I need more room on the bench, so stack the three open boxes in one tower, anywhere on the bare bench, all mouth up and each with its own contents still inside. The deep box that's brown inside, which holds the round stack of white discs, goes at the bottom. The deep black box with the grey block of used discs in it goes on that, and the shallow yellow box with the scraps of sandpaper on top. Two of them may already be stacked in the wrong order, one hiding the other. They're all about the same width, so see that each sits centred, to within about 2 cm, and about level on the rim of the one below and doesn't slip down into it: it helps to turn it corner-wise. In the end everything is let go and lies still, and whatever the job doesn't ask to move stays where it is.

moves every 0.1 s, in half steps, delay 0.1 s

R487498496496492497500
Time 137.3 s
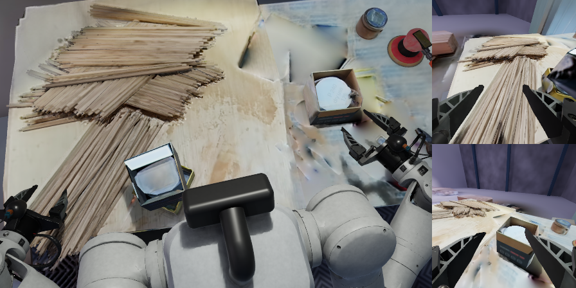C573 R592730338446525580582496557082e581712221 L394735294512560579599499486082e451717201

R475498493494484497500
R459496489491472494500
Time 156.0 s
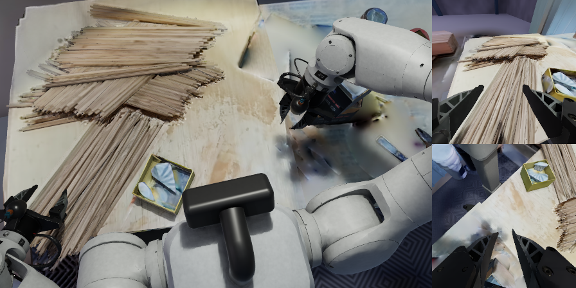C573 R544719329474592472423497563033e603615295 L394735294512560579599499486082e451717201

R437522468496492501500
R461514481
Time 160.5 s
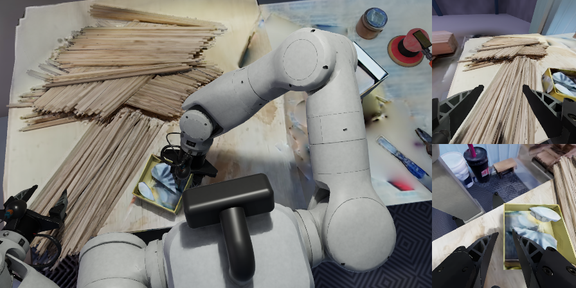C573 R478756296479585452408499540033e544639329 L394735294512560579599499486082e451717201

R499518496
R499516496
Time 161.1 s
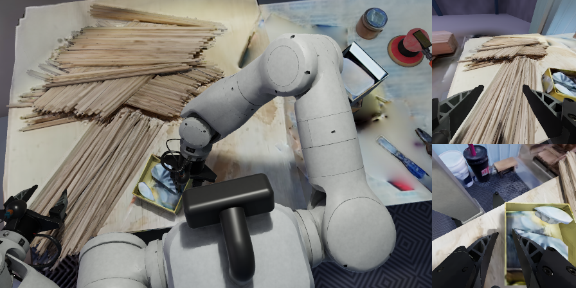C573 R477761294479585452408500540033e538640328 L394735294512560579599499486082e451717201

R498508498
R498506498500500498466e483496495
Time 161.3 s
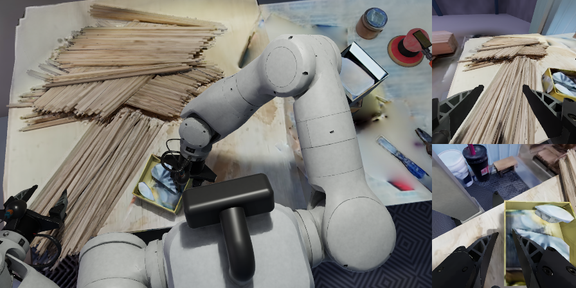C573 R477762294479585452408500540033e537640328 L394735294512560579599499486082e451717201

R498502500500498498466e485494493
R500500502500498500480
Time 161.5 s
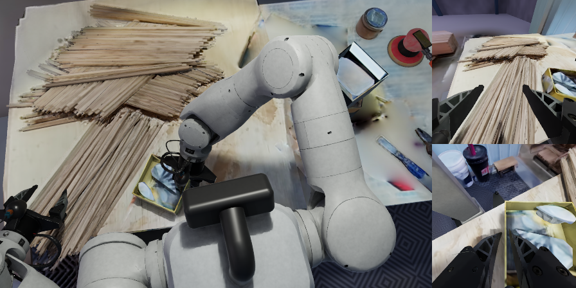C573 R477762293480585452408500540011e536640328 L394735294512560579599499486082e451717201

hold
hold
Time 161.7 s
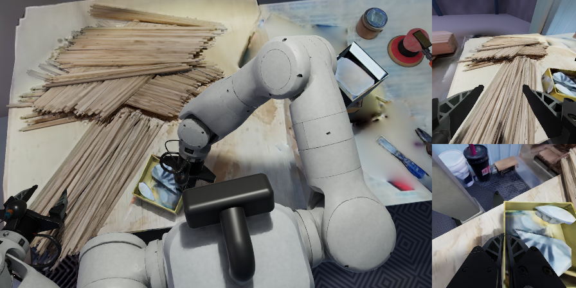C573 R477762294480585452408500539002e535640328 L394735294512560579599499486082e451717201

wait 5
R500478500
R500454500
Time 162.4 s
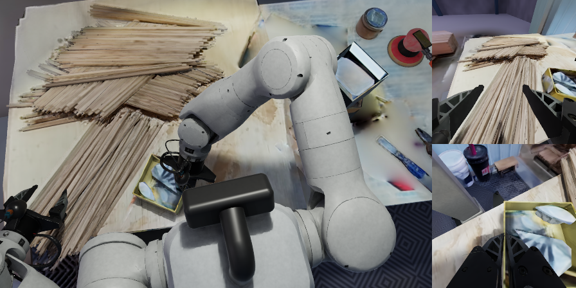C573 R477762294480585452408500539002e536639327 L394735294512560579599499486082e451717201

R496418501
R498396502
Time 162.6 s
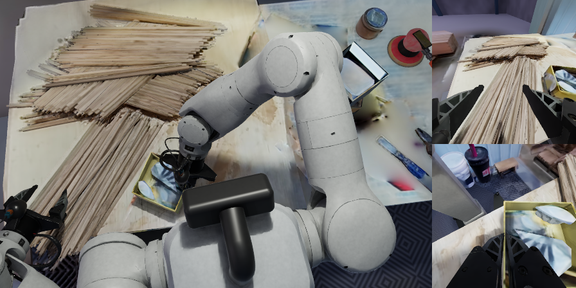C573 R478756294480585452408501539002e538635327 L394735294512560579599499486082e451717201

R497432504
R497478504
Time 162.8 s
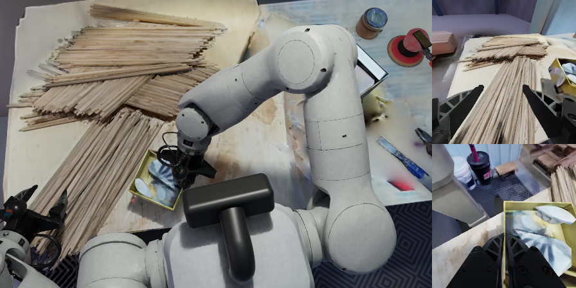C573 R477747294480585451408500539002e541629325 L394735294512560579599499486082e451717201

hold
hold
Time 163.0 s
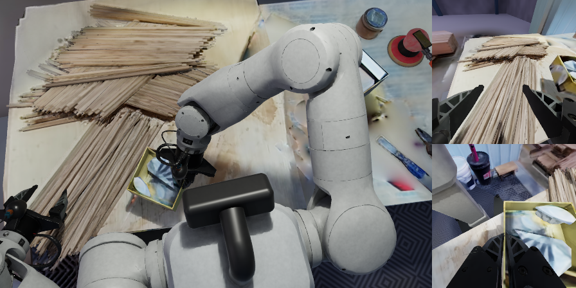C573 R477745294479585452408500539002e541628324 L394735294512560579599499486082e451717201

hold
R518488511502510498498
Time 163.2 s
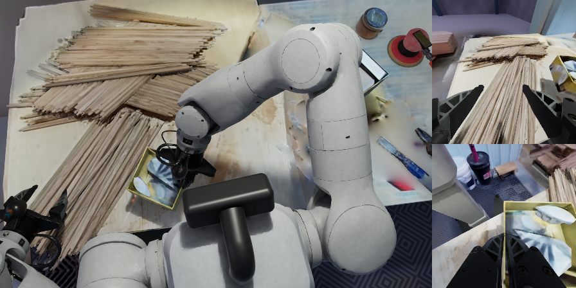C573 R477745294480585452408500539002e542627324 L394735294512560579599499486082e451717201

R537476521500516498498
R561462535500524500498
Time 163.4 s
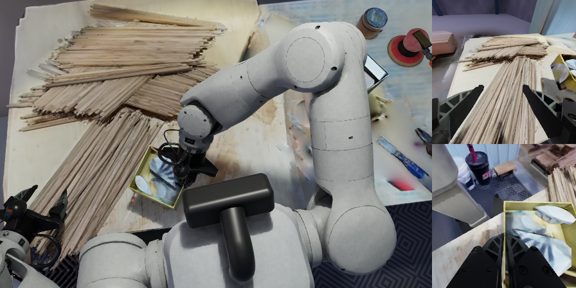C573 R479744295478585453409500542002e545626324 L394735294512560579599499486082e451717201

R574452540500530500498
R581446545500532498498
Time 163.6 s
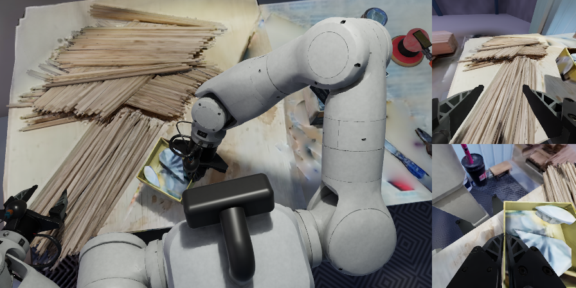C573 R486739298474585455414500550002e553622323 L394735294512560579599499486082e451717201

R583446546500532498498e623466459
R585446546500534498498e629474448
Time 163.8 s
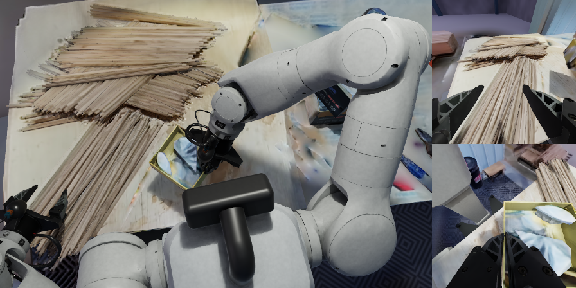C573 R494734303469585458420501560002e565617319 L394735294512560579599499486082e451717201

R584446544500534500498
R581444545502532500498
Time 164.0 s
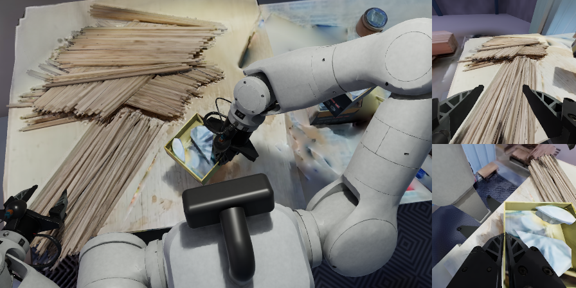C573 R503728307465585461428502569002e578615313 L394735294512560579599499486082e451717201

R583444547502532500498
R583444547500534500498
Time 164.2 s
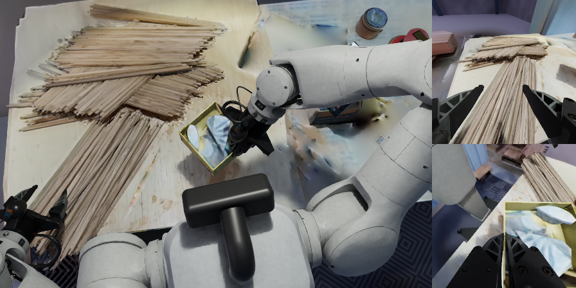C573 R514721313460585467438501578002e590612304 L394735294512560579599499486082e451717201

R581444547500534500498e593512411
R581444547500534500498e585522410
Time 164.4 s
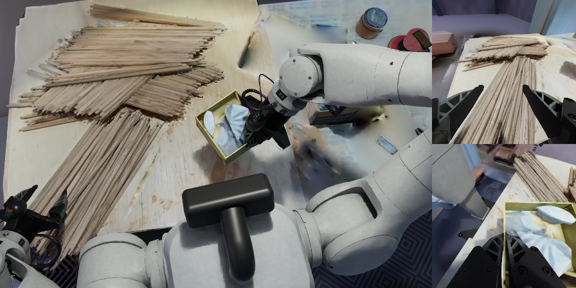C573 R522716317457585471447503585002e600613295 L394735294512560579599499486082e451717201

R581444549502534500498
R582444551502534500498
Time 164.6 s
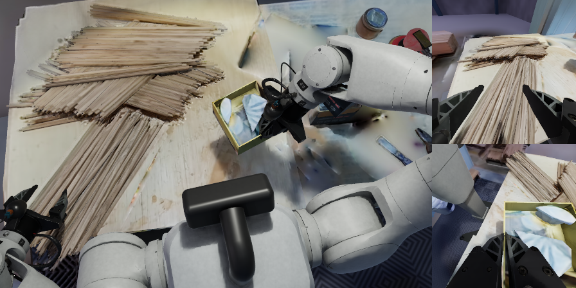C573 R531710321454585476458503590002e607614286 L394735294512560579599499486082e451717201

R582442551502534500498
R573450546502530500498
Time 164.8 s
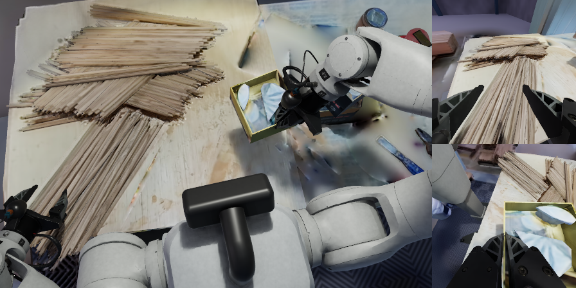C573 R537706325452585480465503594002e610615280 L394735294512560579599499486082e451717201

R562458540502526500498e519510453
R557464535500524500498e515508462
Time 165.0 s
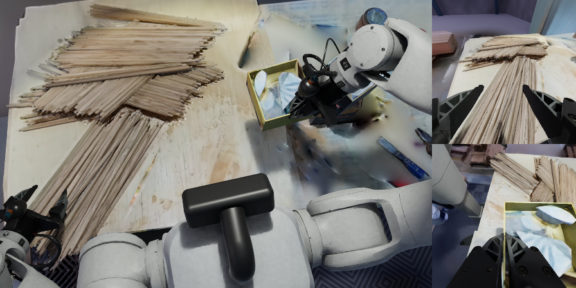C573 R545700330450585486477503597002e612615273 L394735294512560579599499486082e451717201

R559472535500524500498
R565480536500526498498
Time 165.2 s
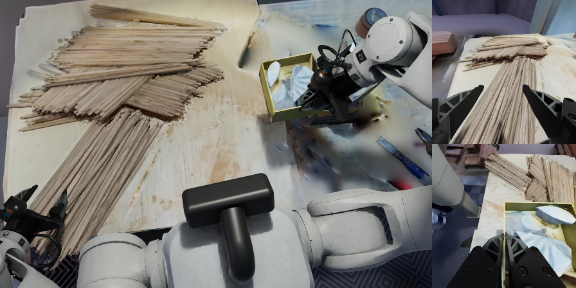C573 R549698332449585489483503598002e613616271 L394735294512560579599499486082e451717201

R567484536500526498498
R567488536500526500498
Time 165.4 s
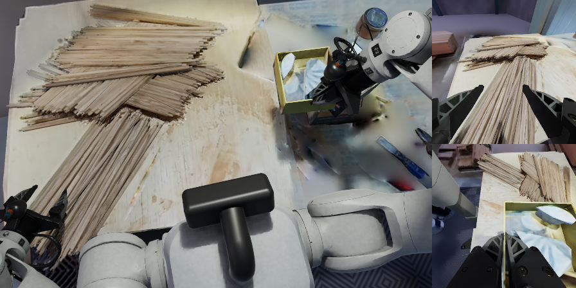C573 R556696336449585493491503600002e613615268 L394735294512560579599499486082e451717201

R567492536500526500498
R567496536500526500498
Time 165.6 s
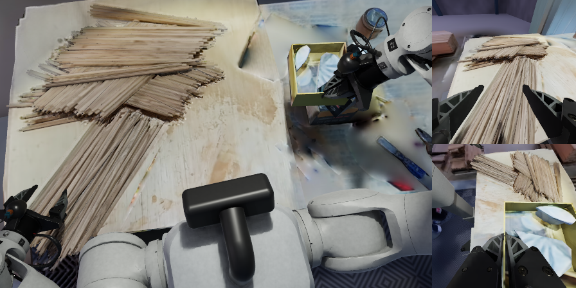C573 R562695339448585498500503600002e613615267 L394735294512560579599499486082e451717201

R567496536500526500498
R569496535498528500498
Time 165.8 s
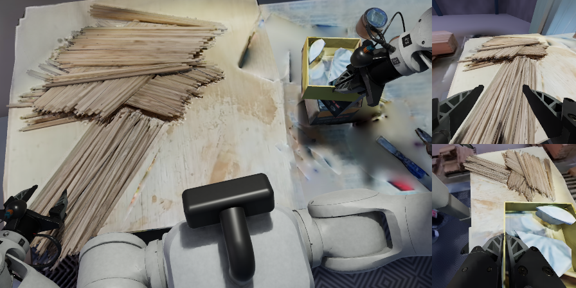C573 R569695343448585502509503600002e613615266 L394735294512560579599499486082e451717201

R565496534498526500498
R541498522500516500498e507510497
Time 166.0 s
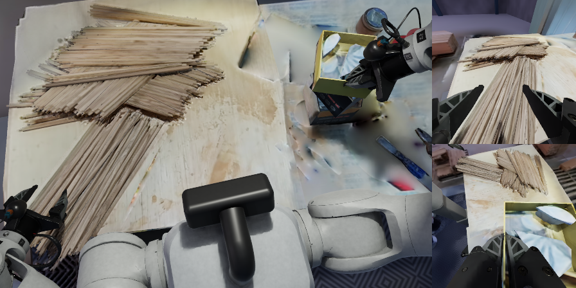C573 R575694346448585507518503598002e614616266 L394735294512560579599499486082e451717201

R530514514500512500498e510514500
R528524513500510500498
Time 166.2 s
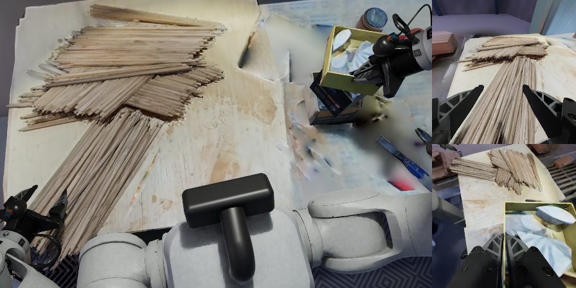C573 R579695348449585509523503597002e614617266 L394735294512560579599499486082e451717201

R528526515500510500498
R522524512500508500498
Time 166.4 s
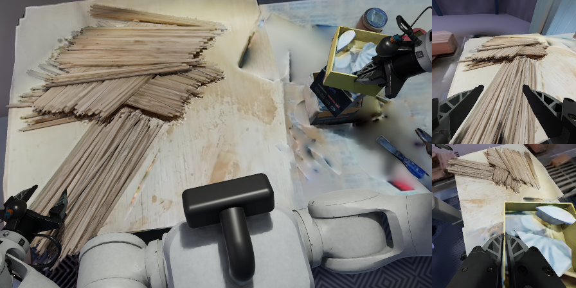C573 R582697350449585511526503596002e615618266 L394735294512560579599499486082e451717201

R519520509500508500498
R513512506
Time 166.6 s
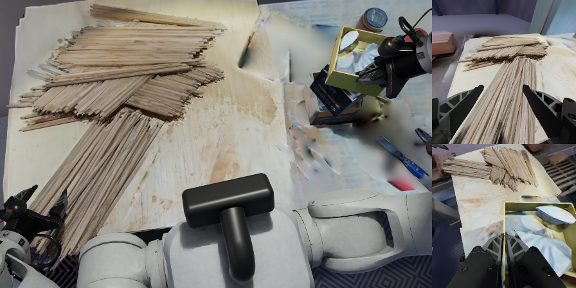C573 R584699351449585513529503596002e616619267 L394735294512560579599499486082e451717201

R506512503
R502512500
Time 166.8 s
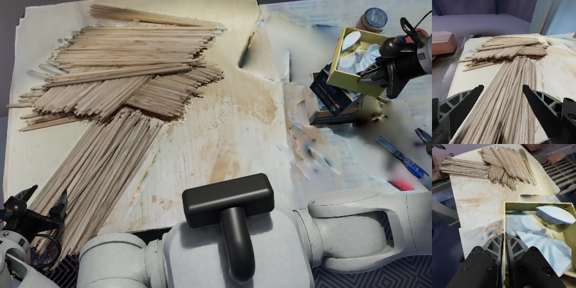C573 R585701351449585513531503595002e616619267 L394735294512560579599499486082e451717201

R502514498
R500512500
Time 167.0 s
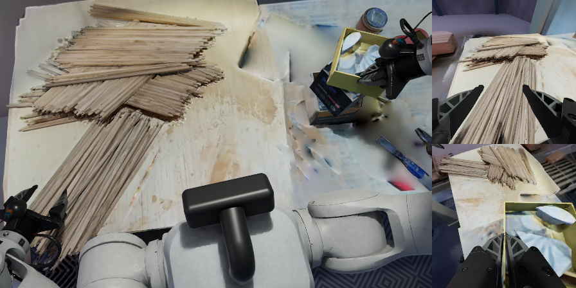C573 R585702351449585513531504595002e616620267 L394735294512560579599499486082e451717201

R500512500
R500512500
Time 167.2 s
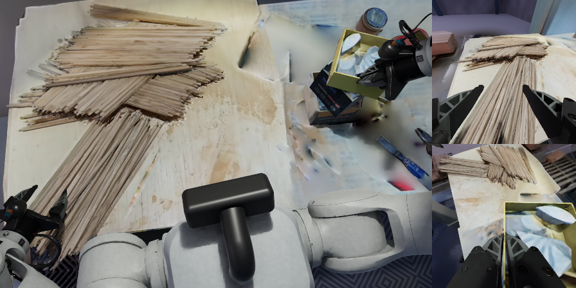C573 R585703351449585513531504595002e616620267 L394735294512560579599499486082e451717201

R500512500
R498506500
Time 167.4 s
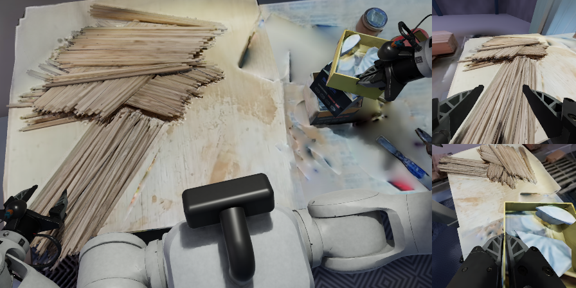C573 R585704351449585513531504595002e616620268 L394735294512560579599499486082e451717201

hold
hold
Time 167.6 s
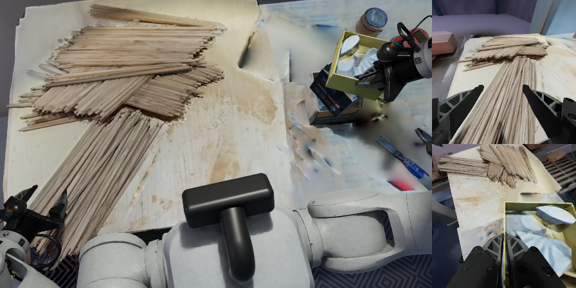C573 R585704351449585513531504595002e617621268 L394735294512560579599499486082e451717201

hold
hold
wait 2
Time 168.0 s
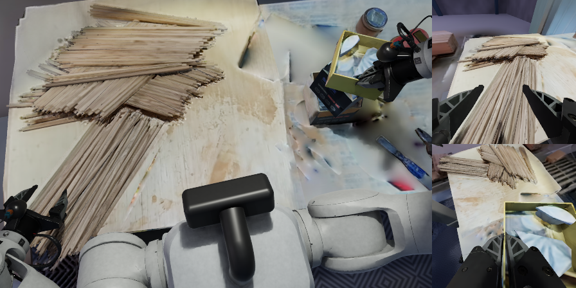C573 R585704351449585513531503595002e617621268 L394735294512560579599499486082e451717201

hold
R500500500500500500533
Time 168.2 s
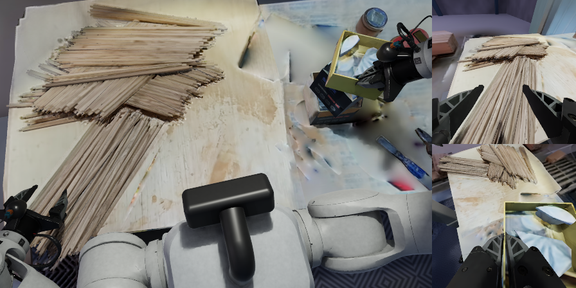C573 R585704351449585513531503595002e617621268 L394735294512560579599499486082e451717201

R500500500500500500533
R500500500500500500524
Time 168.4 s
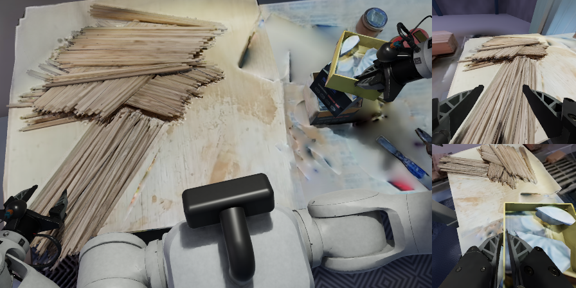C573 R585704351449585513531503595019e617621268 L394735294512560579599499486082e451717201

R500500500500500500506
hold
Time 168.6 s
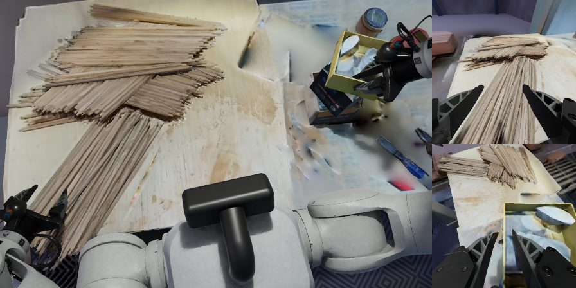C573 R585704351449585513531503595033e617621268 L394735294512560579599499486082e451717201

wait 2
R509480497
R517458495
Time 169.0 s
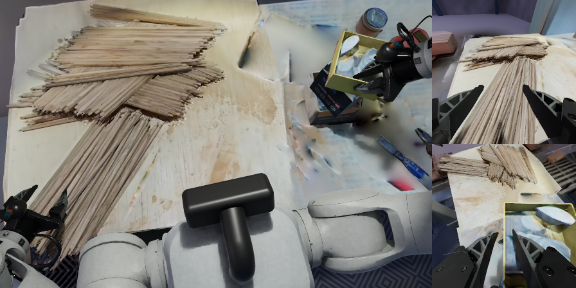C573 R585703351449585513530504595034e616620267 L394735294512560579599499486082e451717201

R536434492
R549424488
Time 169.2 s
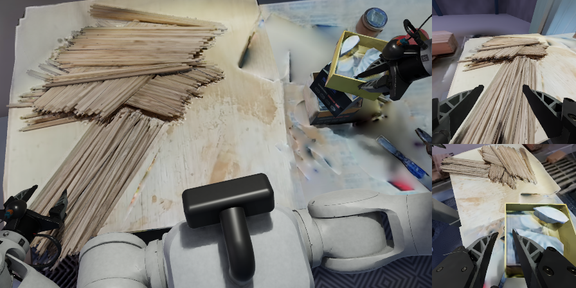C573 R588697349449585512530504595034e615618265 L394735294512560579599499486082e451717201

R566432485500502498540
R577442481500502498540
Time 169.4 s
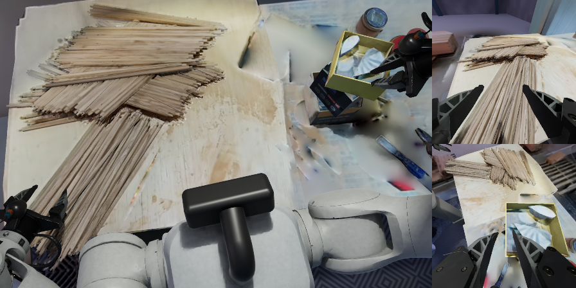C573 R594690348449585512530504595047e614617263 L394735294512560579599499486082e451717201

R568456482502502500534
R555466486502502500516
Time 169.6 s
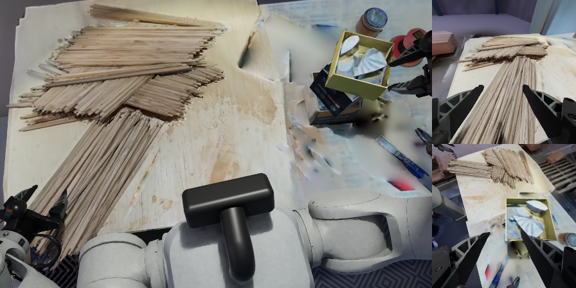C573 R600686346450585512530504595071e614616262 L394735294512560579599499486082e451717201

R528482493500500500506e492490501
R510492500e491488504
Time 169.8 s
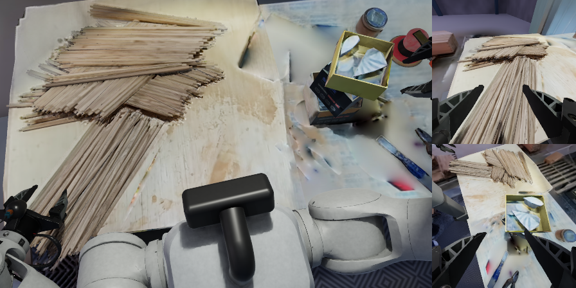C573 R604684345449585513530503595080e614616262 L394735294512560579599499486082e451717201

hold
hold
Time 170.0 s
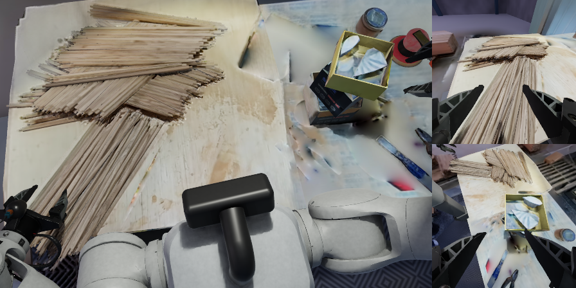C573 R605683345450585513530504595081e613615262 L394735294512560579599499486082e451717201

hold
hold
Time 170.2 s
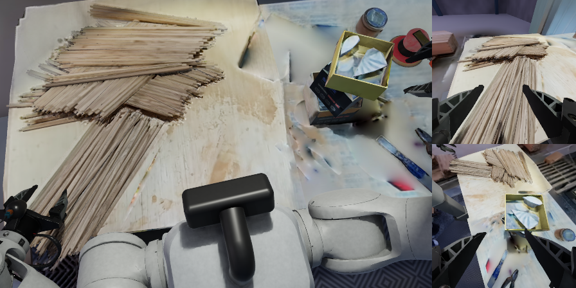C573 R605683345450585513530504595081e613615262 L394735294512560579599499486082e451717201

hold
hold
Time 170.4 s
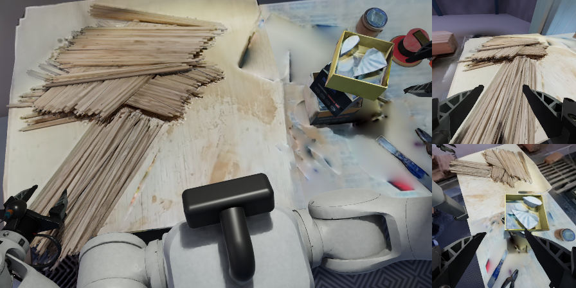C573 R605683345450585513530504595081e613615262 L394735294512560579599499486082e451717201

hold
hold
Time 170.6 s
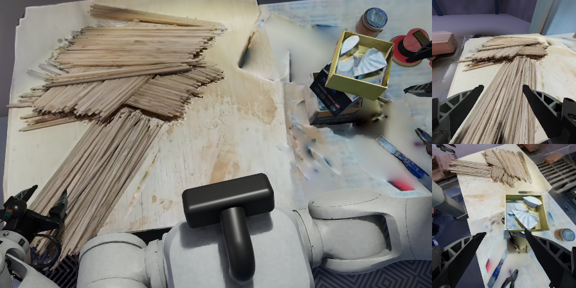C573 R605683345450585513530504595081e613615262 L394735294512560579599499486082e451717201

hold
hold
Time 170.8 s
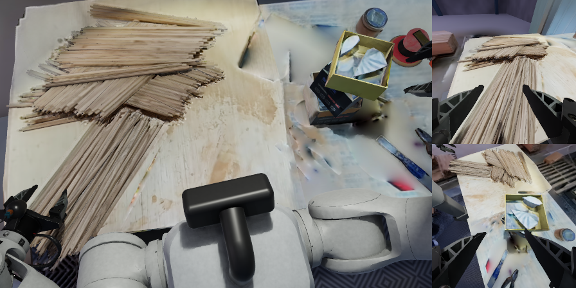C573 R605683345450585513530504595081e613615262 L394735294512560579599499486082e451717201

hold
hold
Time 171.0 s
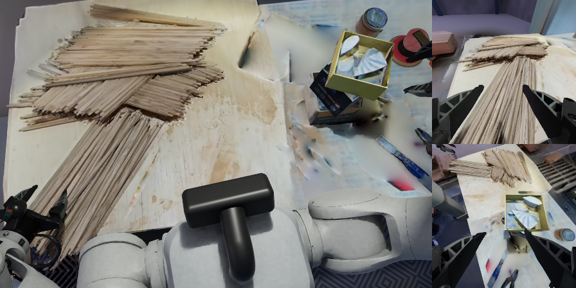C573 R605683345450585513530504595081e613615262 L394735294512560579599499486082e451717201

hold
hold
